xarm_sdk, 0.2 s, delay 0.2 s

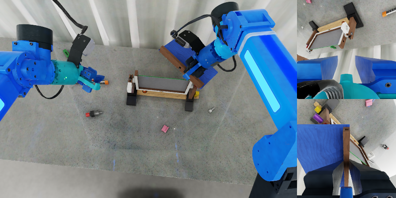R 453 -114 230, 11 40 -91, -72 66 20, 10. L 404 157 268, 40 -49 -77, 55 80 -22, 32. Camera 138 -2 750, 38 2 -92, 4 -100 0
right.set_servo_cartesian([453.3, -114.3, 229.6, 167.4, 21.3, -137.1])
right.set_gripper_position(100)
left.set_servo_cartesian([404.0, 157.1, 268.5, -164.2, 36.4, 155.1])
left.set_gripper_position(328)

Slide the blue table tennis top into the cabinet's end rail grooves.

right.set_servo_cartesian([438.1, -48.0, 250.4, 165.3, 26.6, -125.8])
right.set_gripper_position(0)
left.set_servo_cartesian([413.2, 117.7, 273.6, -184.4, 46.9, 108.4])
left.set_gripper_position(332)
